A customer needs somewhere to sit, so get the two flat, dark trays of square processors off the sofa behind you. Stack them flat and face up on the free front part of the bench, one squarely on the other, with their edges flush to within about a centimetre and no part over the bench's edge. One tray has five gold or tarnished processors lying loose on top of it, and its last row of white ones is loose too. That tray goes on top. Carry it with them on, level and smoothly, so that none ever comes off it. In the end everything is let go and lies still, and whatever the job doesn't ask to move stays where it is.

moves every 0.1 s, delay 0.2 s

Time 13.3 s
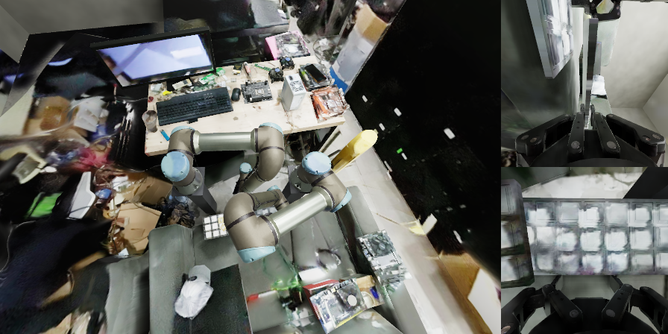C567 R535824278499600505600500510087 L476812301464500407500400500011

hold
R501497496 L498500500
R501494491 L495500499
R501483478 L489501498
R501476468 L485501497
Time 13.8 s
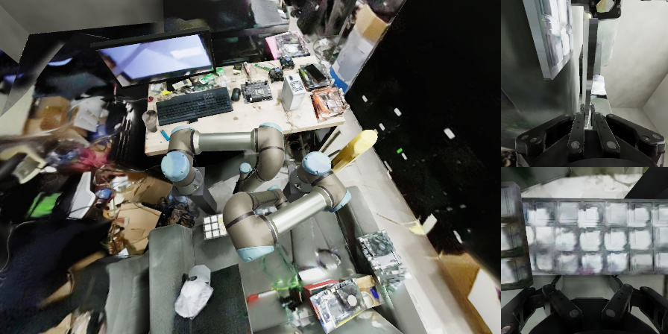C567 R536824278500600505599500510087 L475812301464500407500400500011

R497463455 L479502496
R494456449499499500500 L478501495
R489447445499498500500 L476502495
R486445446498497500500 L477502495
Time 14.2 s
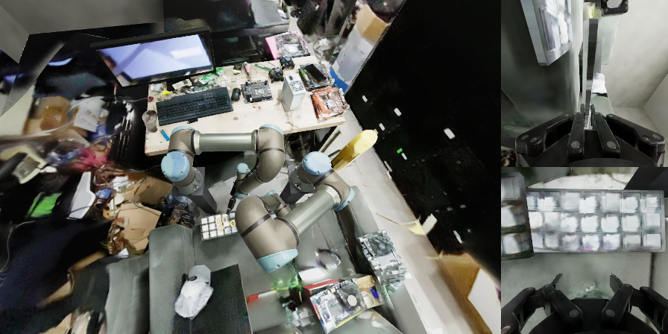C567 R536815266500600505599499510087 L470812300464500407500400500011

R484444447498497500500 L479503496
R484445448498497500500 L482504496
R485444448 L486506497
R485444448498498500500 L488507498
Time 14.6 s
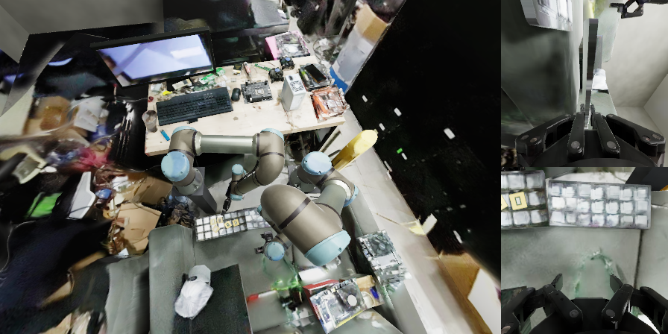C567 R531796248500600504599499514087 L463813299464500407500400500011

R485444448498498500500 L491506499
R485446449498497500500 L493504499
R487452455 L496502499
R489459462498498500500 L497501499
